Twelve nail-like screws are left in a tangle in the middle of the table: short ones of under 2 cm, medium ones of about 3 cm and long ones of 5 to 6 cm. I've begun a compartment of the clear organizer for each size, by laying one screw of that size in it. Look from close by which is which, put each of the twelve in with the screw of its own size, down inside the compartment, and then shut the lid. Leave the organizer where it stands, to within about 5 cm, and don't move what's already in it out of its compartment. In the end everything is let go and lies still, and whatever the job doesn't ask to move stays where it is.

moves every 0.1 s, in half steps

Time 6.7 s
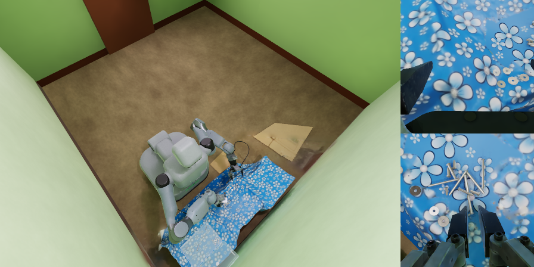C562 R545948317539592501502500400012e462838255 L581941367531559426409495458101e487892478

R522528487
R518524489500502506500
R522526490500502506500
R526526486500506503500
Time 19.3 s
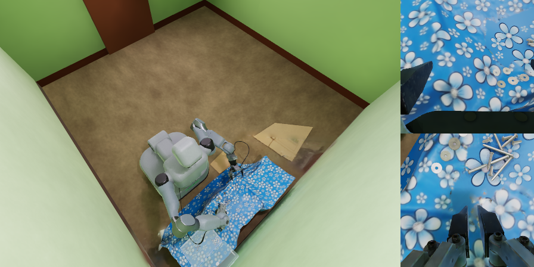C562 R540951306505594533599500484012e471819265 L581941367531559426409495458101e487892478

R543524560503474500500
R542524561503474500500
R540524554500474500500e549556514
R535522550500476500500e539564508
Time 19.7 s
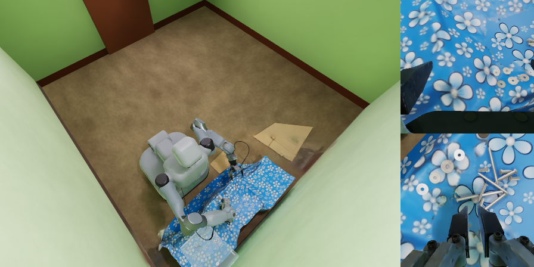C562 R547956317498594534600501504012e481829268 L581941367531559426409495458101e487892478

R534518549503482500500
R526514540500484500500
R515508519500490500500e508542497
R511506515500494500500e497550489
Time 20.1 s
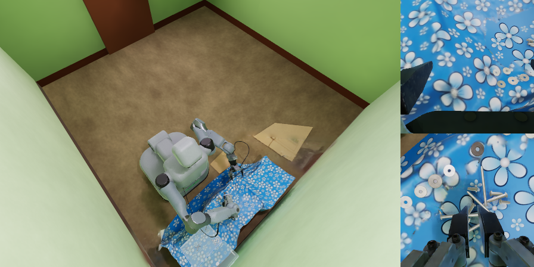C562 R552958323495594533599500514012e486837269 L581941367531559426409495458101e487892478

R514506520503496500500
R513506525
R509506516500496500500e504536498
R506506511e497542495
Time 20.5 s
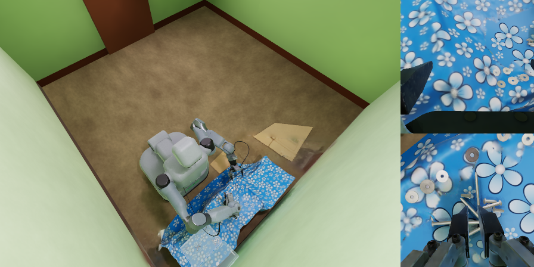C562 R554960326494594533599500517012e487843269 L581941367531559426409495458101e487892478

R508502518503498500500
R508502512
R508504512500496500500
R505504510e501532501
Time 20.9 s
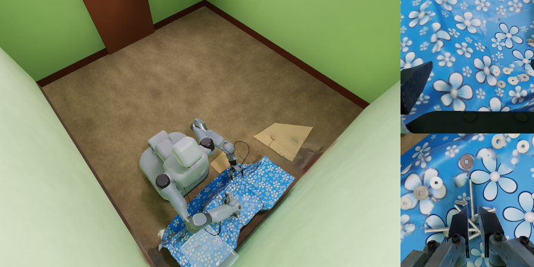C562 R556960328494594533598500519012e488847270 L581941367531559426409495458101e487892478

R502502507e497530497
R500500508
hold
hold
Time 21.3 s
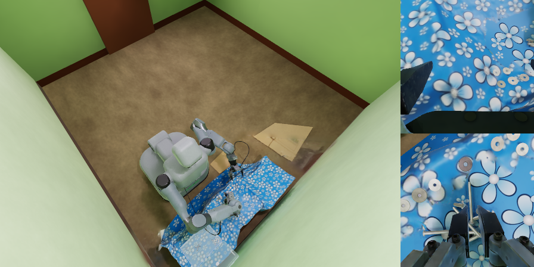C562 R556960329494594534598500519012e487850269 L581941367531559426409495458101e487892478

hold
R495520514
R492540530499498501500
R490542526
R496534510e500536503
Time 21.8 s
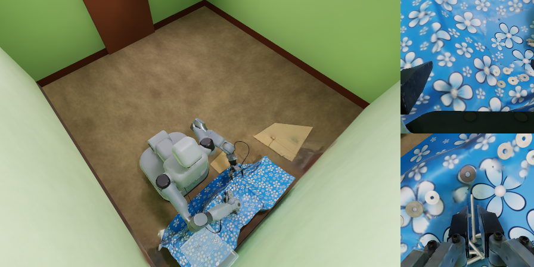C562 R555967333493594533598501520012e489854271 L581941367531559426409495458101e487892478

R500524497e494532497
R499516504
R501506501501500499494
R501504499501500499494
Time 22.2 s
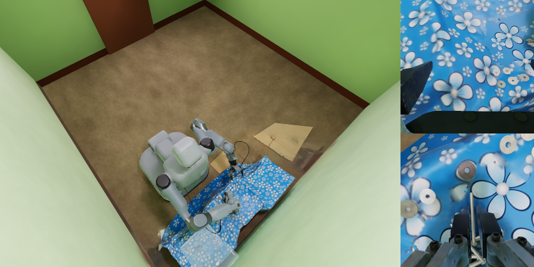C562 R555969333493594533598500520006e489858271 L581941367531559426409495458101e487892478

hold
hold
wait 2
R500488500
R500476500
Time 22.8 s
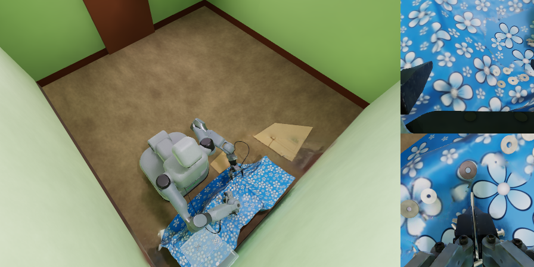C562 R555968333493594534598500520003e488857270 L581941367531559426409495458101e487892478

R498454496
R497438492
R495432485
R490434481
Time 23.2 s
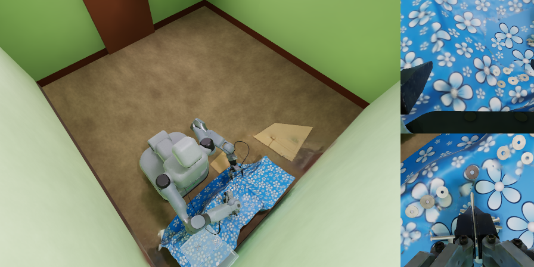C562 R553957331493594534598500520003e485851268 L581941367531559426409495458101e487892478

R494462486e481490486
R500486497e493506493
R499498507
hold
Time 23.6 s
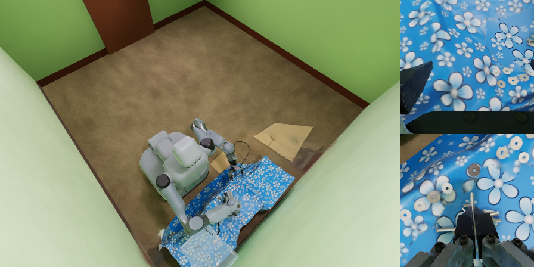C562 R553954330493594534598500520003e482850265 L581941367531559426409495458101e487892478

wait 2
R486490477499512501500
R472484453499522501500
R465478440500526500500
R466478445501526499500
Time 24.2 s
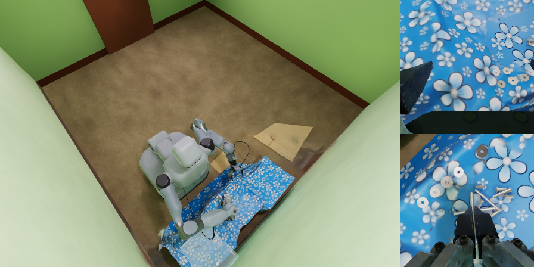C562 R547952320498594534600501504003e472848259 L581941367531559426409495458101e487892478

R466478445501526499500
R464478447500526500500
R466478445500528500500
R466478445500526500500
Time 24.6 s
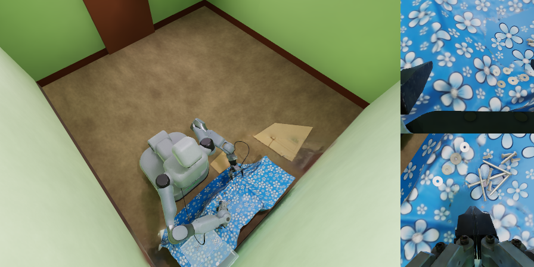C562 R540948308504594534599501484002e457845253 L581941367531559426409495458101e487892478

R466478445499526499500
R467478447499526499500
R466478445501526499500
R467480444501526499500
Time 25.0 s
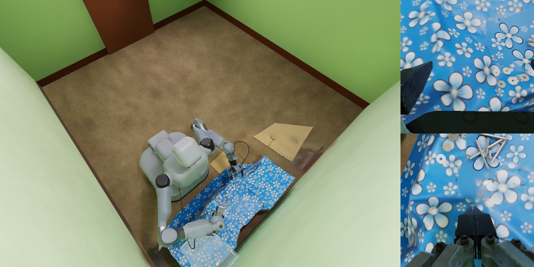C562 R533944297511594532594501465002e442843250 L581941367531559426409495458101e487892478

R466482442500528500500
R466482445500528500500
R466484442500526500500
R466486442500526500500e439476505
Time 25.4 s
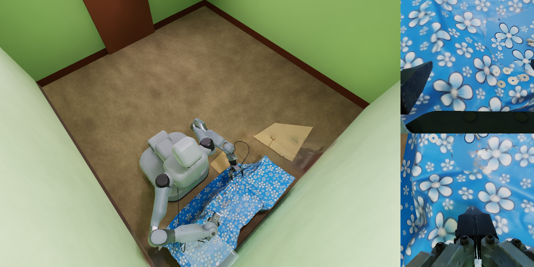C562 R525941285517594530585501447002e427842250 L581941367531559426409495458101e487892478

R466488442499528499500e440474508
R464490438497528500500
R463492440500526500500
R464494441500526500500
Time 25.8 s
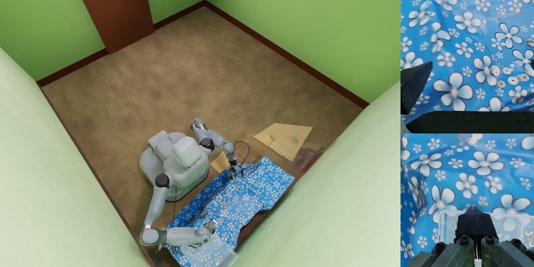C562 R518939272523594525573501431002e415839252 L581941367531559426409495458101e487892478

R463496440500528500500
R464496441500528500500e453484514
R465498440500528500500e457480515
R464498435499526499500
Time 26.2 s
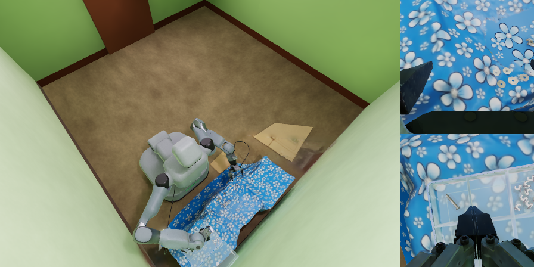C562 R511939261527594520558501419002e405838254 L581941367531559426409495458101e487892478

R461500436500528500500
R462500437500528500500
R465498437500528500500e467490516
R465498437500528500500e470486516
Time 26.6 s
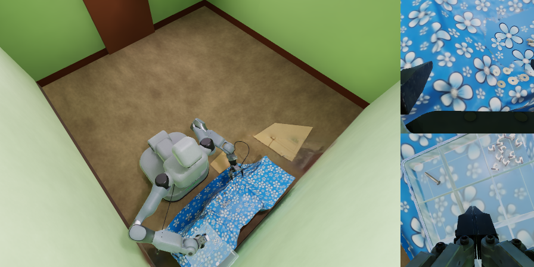C562 R503939248531594515541501409002e397838258 L581941367531559426409495458101e487892478

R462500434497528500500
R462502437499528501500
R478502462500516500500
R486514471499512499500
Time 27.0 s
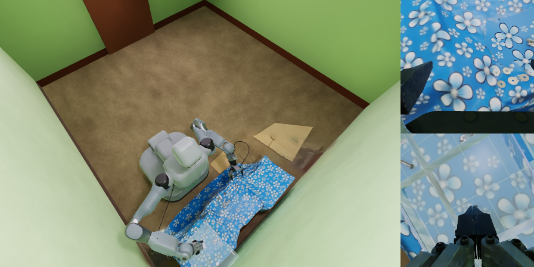C562 R497940238533594509526500404002e392838260 L581941367531559426409495458101e487892478

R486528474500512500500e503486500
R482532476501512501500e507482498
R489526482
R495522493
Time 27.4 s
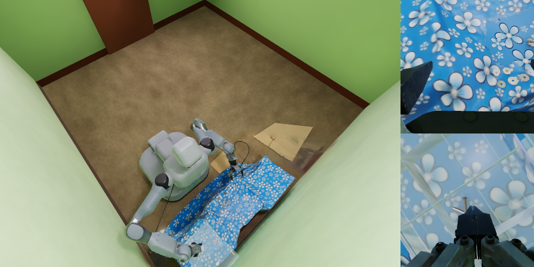C562 R495945235533594507520500402002e393837260 L581941367531559426409495458101e487892478

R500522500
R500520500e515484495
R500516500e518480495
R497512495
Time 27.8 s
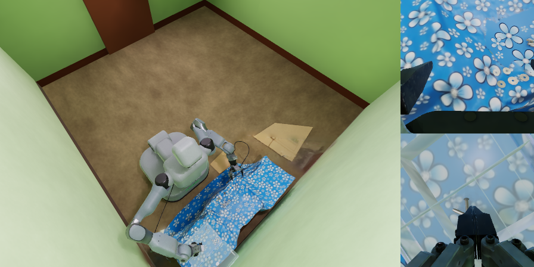C562 R495949235533594508521501402002e396835259 L581941367531559426409495458101e487892478

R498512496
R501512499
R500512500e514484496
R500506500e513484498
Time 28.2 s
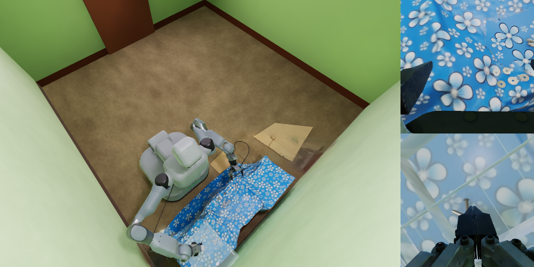C562 R495951235533594508520501402002e397834258 L581941367531559426409495458101e487892478

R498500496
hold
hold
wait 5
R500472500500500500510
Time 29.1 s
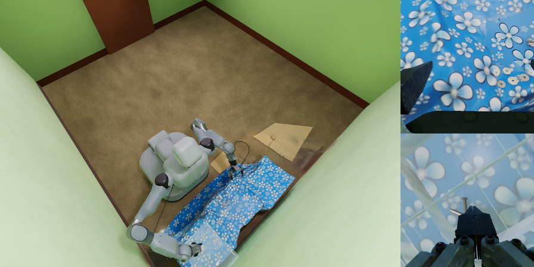C562 R495950235533594507520501402003e397833258 L581941367531559426409495458101e487892478

R500444500500500500510
R515440516499490499508
R526454537500480497500
R536474553501474499500e537458495
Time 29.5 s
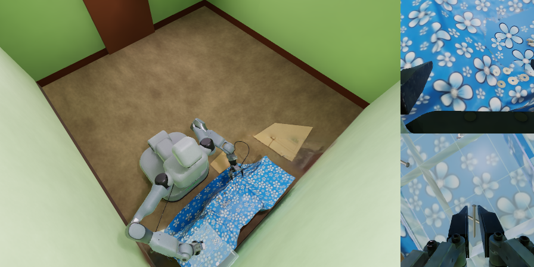C562 R498940240533594511529501404012e397829259 L581941367531559426409495458101e487892478

R539488556500472500500e551454491
R533498559499470501500
R533502562499472501500
R536504562501472501500
